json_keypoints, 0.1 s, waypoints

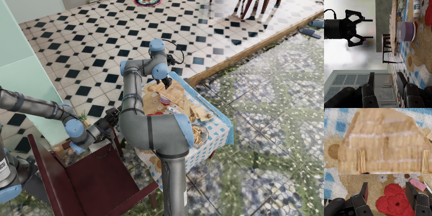R 756 -130 192, 14 -4 -99, -26 -97 0, 60. L 513 21 150, 96 -26 0, 0 0 -100, 37. Camera -53 -496 1087, 57 26 -78, 42 -91 0
{"right": {"points": [739.8, -125.2, 310.3, 766.3, -91.3, 191.4, 745.8, -168.4, 191.7]}, "left": {"points": [397.3, 52.2, 149.7, 513.1, 20.5, 121.9, 512.9, 20.6, 178.5]}}

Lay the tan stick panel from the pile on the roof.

{"right": {"points": [711.1, -142.3, 331.2, 744.2, -110.0, 213.4, 723.6, -187.5, 213.7]}, "left": {"points": [397.0, 53.5, 150.1, 512.7, 21.4, 121.9, 512.7, 21.6, 178.4]}}
